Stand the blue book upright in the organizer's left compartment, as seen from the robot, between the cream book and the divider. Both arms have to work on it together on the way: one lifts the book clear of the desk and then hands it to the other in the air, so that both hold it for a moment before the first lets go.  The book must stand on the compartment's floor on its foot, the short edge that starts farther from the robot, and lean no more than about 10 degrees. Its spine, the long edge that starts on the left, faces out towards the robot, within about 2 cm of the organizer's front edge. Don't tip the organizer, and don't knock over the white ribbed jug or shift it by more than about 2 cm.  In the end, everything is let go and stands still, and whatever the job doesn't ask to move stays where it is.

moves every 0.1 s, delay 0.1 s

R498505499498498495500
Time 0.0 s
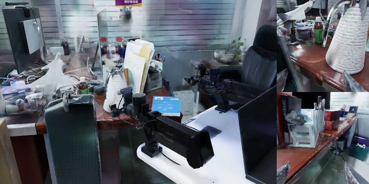C523 R584632611435507575576502566088 L476629511439511578578497562088

R497510498495496489500
R495517495490492481500
R494523492487489475500
R494529487482485472500
R495532484478482471500
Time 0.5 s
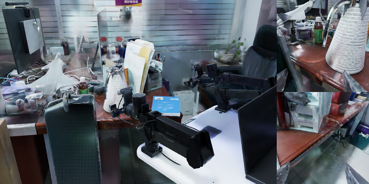C523 R583641609434542563566492575088 L476629511439511578578497562088

R496529480474480473500
R497527477472479476500
R498521475469479481500
R498517474466479484500
R496510476462481490500
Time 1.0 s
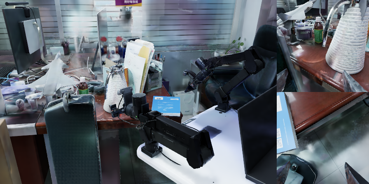C523 R583652600446582518543508590088 L476629511439511578578497562088

R494505478460484495500
R491499483458488500500
R488495488457491503500
R486492496460496506500
R486491500463500508500
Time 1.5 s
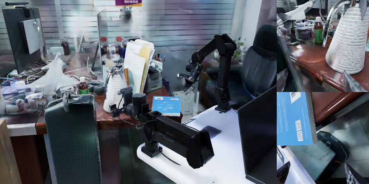C523 R578654595453573450527565571088 L476629511439511578578497562088

R489491502472503507500
R491492502479504506500
R494491500488503504500
R497492497494502502500
R499493496496501501500
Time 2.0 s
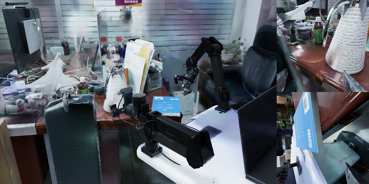C523 R575654597447555435524583551088 L476629511439511578578497562088

R499494497497501501500
R499493497497501501500
R499494497497501501500
R499495497
R499497498
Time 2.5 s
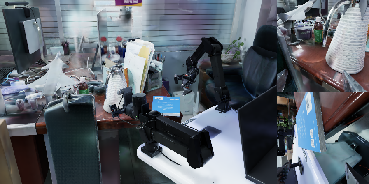C523 R575652596446553434523584549088 L476629511439511578578497562088

R500498499
hold
hold
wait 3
R497503497
R494505493
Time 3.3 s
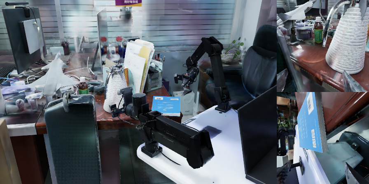C523 R575652596446552434523585548088 L476629511439511578578497562088

R488509489
R484512486
R481516482
R479519480
R479517483501500500489
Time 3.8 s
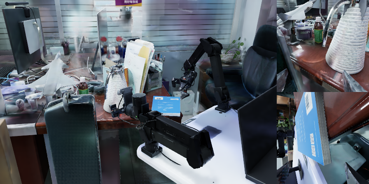C523 R569657588447552433523585548088 L476629511439511578578497562088

R481515487501501500489
R486511491500501500460
R490508494500501500462
R493504498500501501476
R496502500500501501494
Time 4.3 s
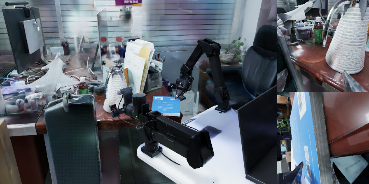C523 R563662582447553433523584549041 L476629511439511578578497562088

R498501501
hold
R498501501
R498501501
hold
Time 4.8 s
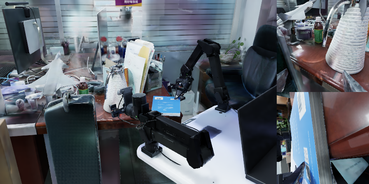C523 R562662582447552434523584548040 L476629511439511578578497562088

hold
hold
hold
R500499500500500500460
R500498500500500500460
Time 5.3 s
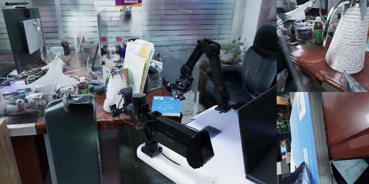C523 R562662582446551433523585547034 L476629511439511578578497562088

R500493501502499499466
R500486501503499499466
R499472499503499499467
R500465498502499498469
R499457495501499497472 L503498502503502496500
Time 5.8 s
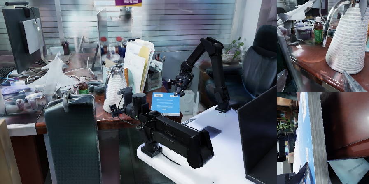C523 R561654582445551434521585548027 L476629511439511578578497562088

R499454494501500497475 L505496503505503493500
R498449491503499497478 L511492506509506486500
R496446489505498497482 L514487508512507482500
R499441486513494501483 L519484509515509476500
R505441485521489504485 L521484509516510472500
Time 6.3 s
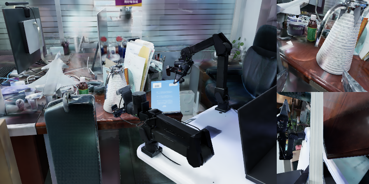C523 R558630578448556436520581555016 L479627513447513584580475555088

R511451487526485507485 L524483509516511468500
R512457487527482510485 L525483508515511467500
R513465489529481512490 L526482506513511466500
R513467492530480515490 L526483505512511466500
R511468493529478517490 L527483504510511466500
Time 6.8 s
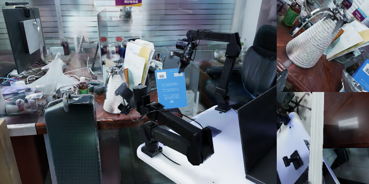C523 R565613576457579457496546589015 L491621517469514594562428531088

R510470493529477518490 L526483503509511465500
R507472491528476520490 L527481501507510464500
R505472491527476522490 L527481500505510464500
R500474491526475524490 L527482498504510464500
R497476490526474526490 L528483497503511464500
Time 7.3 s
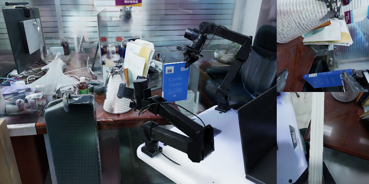C523 R570602574448583479453494588015 L504613518495514599511402514088

R493480487524474527490 L528482496501511464500
R491481485523473529490 L528481495499511464500
R487482481521472531490 L527481494497510465500
R485482477519471533490 L527481493496510465500
R484481475514472532490 L523484493496509469500
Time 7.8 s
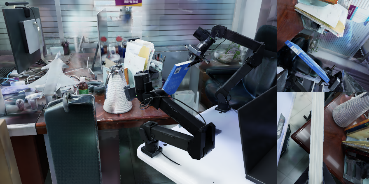C523 R569600568432571480434453558015 L516605516515512598464408517088

R485480475511474530490 L521486493496508473500
R487481479508479525490 L516489494496506480500
R489481484506484521490 L511491495497505485500
R491481490503490516490 L507495497498503492500
R492480494501494513490 L504497498499502497500
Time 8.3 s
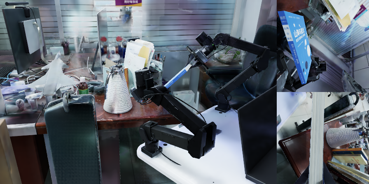C523 R565600559424555466435430530015 L524601514529510595437427527088

R493480496500496511490 L501497499
R494481496500497510490 L501497499
R494481495500497509490 L502497499
R494482496500497509490 L502497499
R495484497500498508490 L500498499
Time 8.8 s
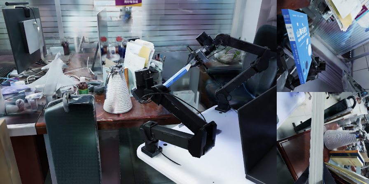C523 R565599559423553465437427529015 L524600514530510595437428528088

R497489498500498505490
R498494500
R499498500
hold
hold
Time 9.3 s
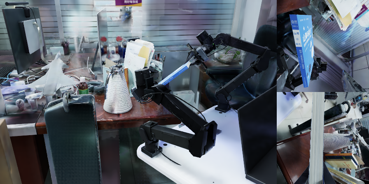C523 R564595558421548463441424527015 L524600513530510595437427528088

hold
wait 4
L504504503
L509509506500499500500
L512515513500496499500
L512518519499493499500
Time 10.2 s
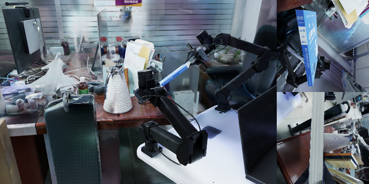C523 R563595558421549463441424527015 L530604515535511593439427532088

L510518528500491499490
L511516535501491499490
L511510535502494498481
L508502533504495498485
L505496525504497498472
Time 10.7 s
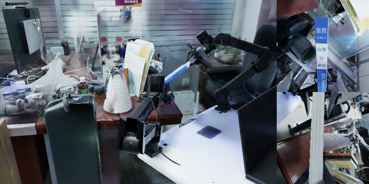C523 R563595558421549463441424527015 L537613528529515594438428531069

L504495518504498498479
L501495509503499498460
L499495503502499499460
L500497500501499499468
R499498501 L501500500500500499485
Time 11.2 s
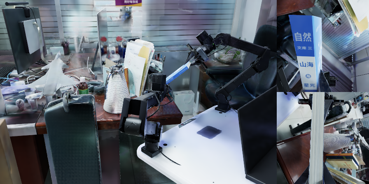C523 R564596558421549463440425527015 L538612534527512596437427527016

R499498501 L501500500500500500485
R499498500 L501500500500500500485
R499498500
R499498501
R499499501
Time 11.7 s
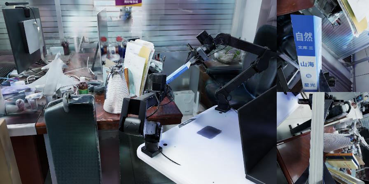C523 R564596558421549463440425527015 L538612534526512596436428526015

hold
hold
R499499501
R499499501
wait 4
R499500501500501500540
R499500501500501500540
R502503500500500499540
R505509499499500496540
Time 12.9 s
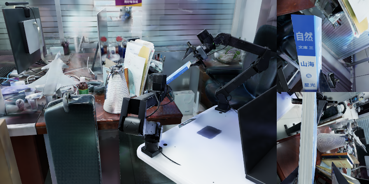C523 R562593559418545464445421527058 L539613534527514595436428528015

R509508502500499495529 L498496500
R513507506501500494514 L497492501504499499490
R520500508501500494500 L496485505506497503490
R526496509500501494500 L496482508508497508490
R528493504499502494500 L493479512510494518490
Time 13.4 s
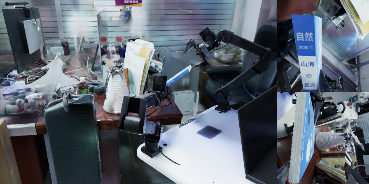C523 R568588562418546466445421527087 L538615535525516595442424528015

R528492499497503494500 L492477515511492524490
R523498496497503493500 L489470518514489530490
R517503494496503493500 L487466519515487533490
R511507496497502493500 L488469518513486535490
R507509498497502494500 L488473517511485536490
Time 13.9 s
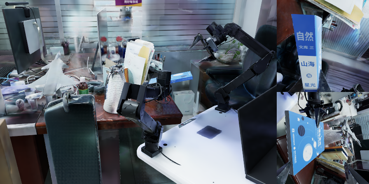C523 R576582562417546469446421528087 L536612542508515599487402516015

R505512499497501494500 L488477516509485536490
R504512500497501494500 L487478515507484536490
R504512499497501494500 L487481514505483536490
R504511498497501494500 L486485514503483535490
R503508499498501495500 L485490514500483535490
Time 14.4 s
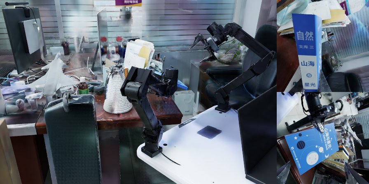C523 R576583561418547469444423530087 L533610550482509598547413517015

R502506501499501497500 L485493513497483534490
R501504501 L484497513495482533490
L483500514493482533490
L482504514490482532490
L481507514488482532490
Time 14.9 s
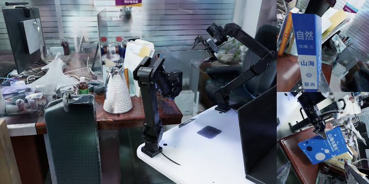C523 R577585561419549469442425531087 L528614557458505590581457540015

L481509511488483528490
L483510509488485524490
L487506506491489516490
L490504503493491511490
L493499501498494505490
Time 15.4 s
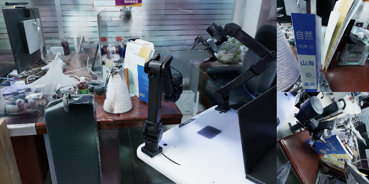C523 R577585561419549469442424531087 L522619562440503580580498560015

L495497499500497502490
L496495499
L497496499
L497497499
L497497499
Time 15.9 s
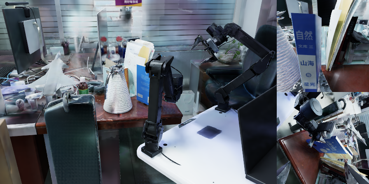C523 R577585561419549469442424531087 L522620562439502579579501561015

L498497499
L498497499
L498498499
hold
hold
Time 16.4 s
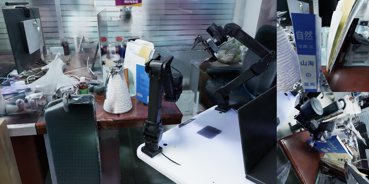C523 R577585561419549469442424531087 L521619561438502578578500562015

hold
L498498506501500500490
L496496511
L491494521502501500490
L489495527502502500490
L484498533
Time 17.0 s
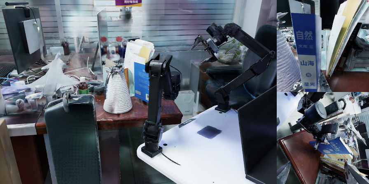C523 R577585561419549469442424531087 L517616568437500577577497563015

L480500535
L478502535
L478502534
L479502533
L480501532
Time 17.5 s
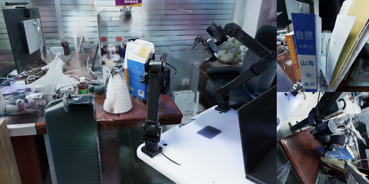C523 R577585561419549469442424531087 L505616584437500578578497563015

L481501530
L481500529
L482500528
L482499527
L484499525
